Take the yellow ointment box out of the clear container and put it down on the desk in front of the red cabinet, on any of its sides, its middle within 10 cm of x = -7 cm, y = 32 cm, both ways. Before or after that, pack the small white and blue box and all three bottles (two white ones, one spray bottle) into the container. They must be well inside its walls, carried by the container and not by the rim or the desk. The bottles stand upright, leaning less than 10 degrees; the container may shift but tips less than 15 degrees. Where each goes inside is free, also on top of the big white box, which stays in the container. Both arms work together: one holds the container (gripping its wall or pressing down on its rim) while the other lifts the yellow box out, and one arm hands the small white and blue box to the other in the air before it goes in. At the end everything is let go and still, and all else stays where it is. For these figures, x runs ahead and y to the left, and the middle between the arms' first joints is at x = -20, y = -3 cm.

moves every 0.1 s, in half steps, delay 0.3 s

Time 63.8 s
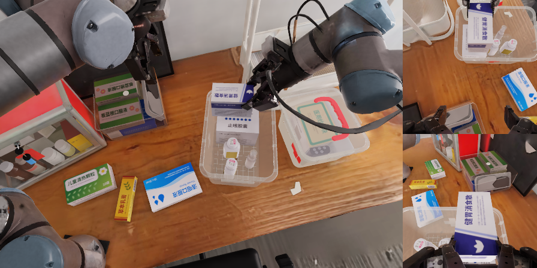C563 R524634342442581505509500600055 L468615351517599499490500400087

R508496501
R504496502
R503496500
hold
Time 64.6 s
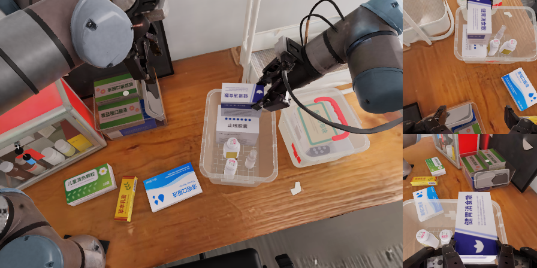C563 R529634342441581505509500600055 L467615351517598498490500400087

R498518501
R498534501501500504490
R498562501
R500584503499500506490
R501592502
R501592502
R500578500
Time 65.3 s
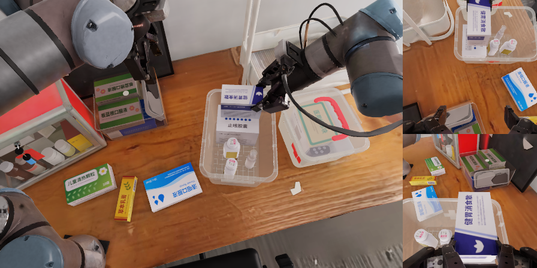C563 R529637342440580506509500600055 L468615351517598498490500400087

R500564500
R500542500
R500526500
R500516500
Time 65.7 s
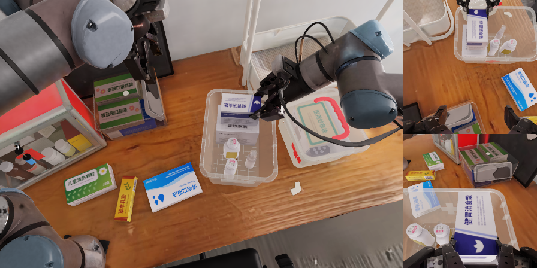C563 R529648342439579506509500600055 L468615351517598498490500400087

R500510500
R500506500
hold
hold
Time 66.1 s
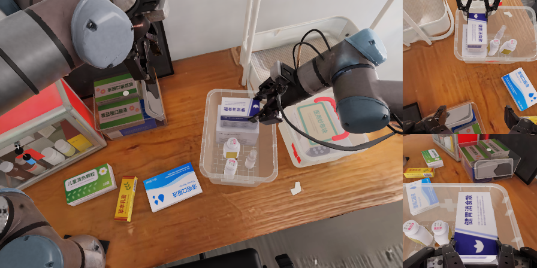C563 R529651342439579505509500600055 L467615351517598498490500400087

hold
hold
R500498500500500500521
R500498500500500500521
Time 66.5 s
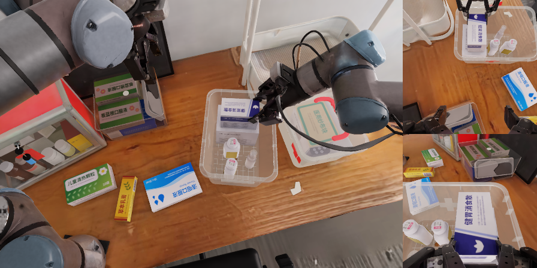C563 R529652342439579505509500600055 L467615351517598498490500400087

R500498500500500500521
R500498500500500500521
R502476499500500500521
R502456499501500502505
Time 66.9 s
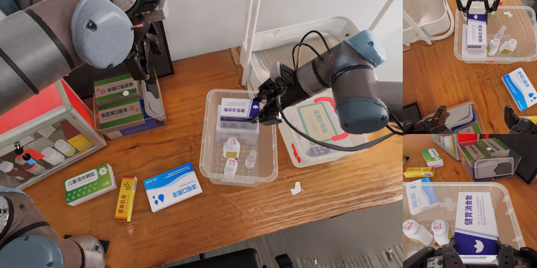C563 R529652342439579505509501600055 L467615351517598498490500400087

R507416490
R514384479
R524364462
R533354445
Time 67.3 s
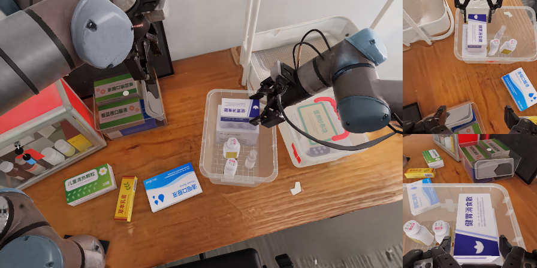C563 R529650342439579505509501600076 L467615351517598498490500400087

R537366437
R539382433
R535408441
R530430450
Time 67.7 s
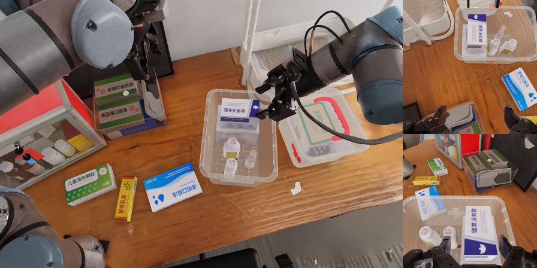C563 R531635338439579505509501600076 L467615351517598498490500400087

R521454464
R513472478
R506484488
R504492495
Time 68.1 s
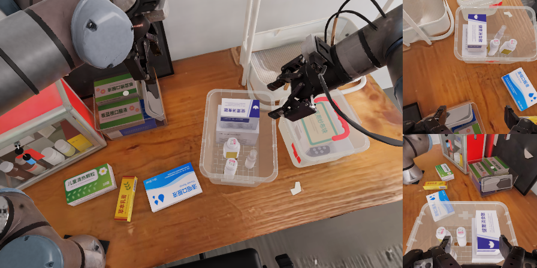C563 R536623331439579505509501600076 L467615351517598498490500400087

R502496499
hold
hold
hold
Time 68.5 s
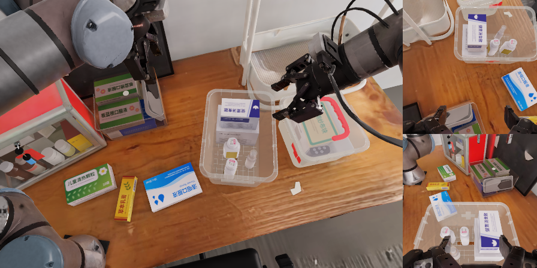C563 R537621329439579505509501600076 L467615351517598498490500400087

hold
hold
hold
hold
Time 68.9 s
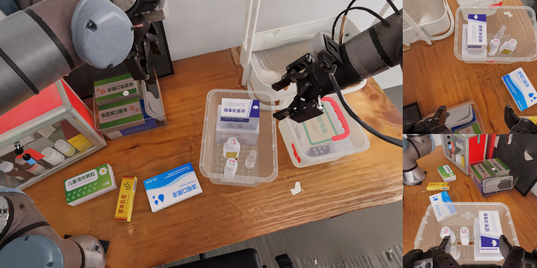C563 R537621329439579506509500600076 L467615351517598498490500400087

hold
hold
hold
hold
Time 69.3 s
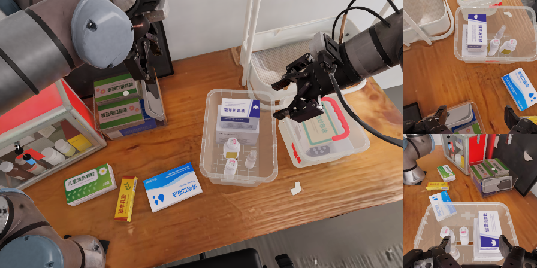C563 R537621329439579506509500600076 L467615351517598498490500400087

hold
hold
hold
hold
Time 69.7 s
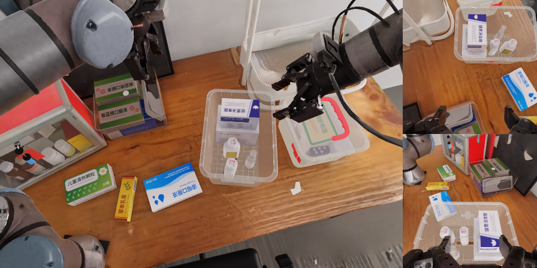C563 R537621329439579506509500600076 L467615351517598498490500400087

done
